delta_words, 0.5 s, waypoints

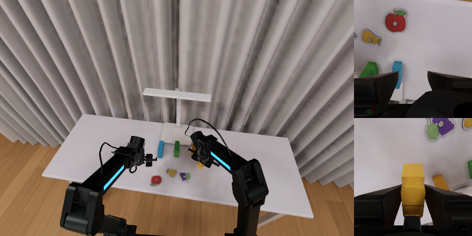R 141 858 427, 9 98 17, -85 -1 53, 29. L -171 824 410, 8 93 36, -100 7 4, 48. Camera 983, 0 76 65, 100 -1 0

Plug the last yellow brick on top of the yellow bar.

R left 27 up 24 away 108 ccw 25 tipright 1 close 29 L away 1 tipnear 1 open 1
